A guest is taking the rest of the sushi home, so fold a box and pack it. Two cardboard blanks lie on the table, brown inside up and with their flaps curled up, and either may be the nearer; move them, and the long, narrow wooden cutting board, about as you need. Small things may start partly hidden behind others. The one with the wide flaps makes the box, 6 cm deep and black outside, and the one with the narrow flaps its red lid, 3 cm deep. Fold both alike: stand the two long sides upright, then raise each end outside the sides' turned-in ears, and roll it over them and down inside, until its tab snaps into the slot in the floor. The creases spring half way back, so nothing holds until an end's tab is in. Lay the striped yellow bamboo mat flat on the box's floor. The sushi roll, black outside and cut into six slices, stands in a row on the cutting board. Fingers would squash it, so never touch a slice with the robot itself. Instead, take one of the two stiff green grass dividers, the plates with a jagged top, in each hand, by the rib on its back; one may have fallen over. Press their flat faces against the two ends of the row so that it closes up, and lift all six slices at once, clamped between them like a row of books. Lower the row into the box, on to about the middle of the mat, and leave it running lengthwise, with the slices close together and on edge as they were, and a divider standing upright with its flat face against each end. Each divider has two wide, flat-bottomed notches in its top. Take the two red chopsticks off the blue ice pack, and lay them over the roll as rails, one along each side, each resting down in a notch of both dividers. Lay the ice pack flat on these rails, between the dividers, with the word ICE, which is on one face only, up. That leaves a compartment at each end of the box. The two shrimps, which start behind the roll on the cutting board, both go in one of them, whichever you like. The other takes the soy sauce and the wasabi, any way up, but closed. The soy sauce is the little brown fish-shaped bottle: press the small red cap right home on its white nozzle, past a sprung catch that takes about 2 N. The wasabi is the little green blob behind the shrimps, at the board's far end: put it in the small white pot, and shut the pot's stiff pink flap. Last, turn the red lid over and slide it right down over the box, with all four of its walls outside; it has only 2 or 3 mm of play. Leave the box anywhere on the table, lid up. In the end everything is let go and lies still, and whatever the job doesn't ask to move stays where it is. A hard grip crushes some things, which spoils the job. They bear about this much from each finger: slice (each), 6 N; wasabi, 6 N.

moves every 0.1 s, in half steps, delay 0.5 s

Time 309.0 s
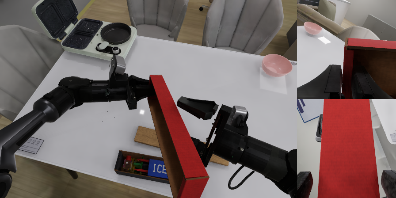C556 R514594293413512548489591459083 L508606327598516514519468407009

R477498479498492502500 L513494493
R479498478498490502500 L513494493
R479498478498490502500 L513494493
R479498478498490502500 L512494491
R479498478498490502500 L513494493
